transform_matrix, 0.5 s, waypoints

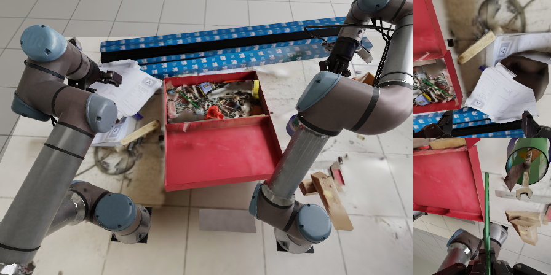R 459 -393 341, -71 29 -64, -6 -93 -36, 7. L 371 388 410, 46 2 -89, -1 100 2, 88. Camera -168 24 1023, 50 2 -87, 5 -100 1
right matrix: 0.700 -0.057 -0.712 0.459 0.221 -0.931 0.291 -0.393 -0.679 -0.361 -0.639 0.341; gripper: 0.007
left matrix: -0.888 -0.008 0.461 0.371 0.000 1.000 0.018 0.388 -0.461 0.015 -0.887 0.410; gripper: 0.088

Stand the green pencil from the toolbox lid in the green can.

right matrix: 0.533 -0.335 -0.777 0.475 -0.192 -0.942 0.275 -0.414 -0.824 0.003 -0.566 0.351; gripper: 0.000
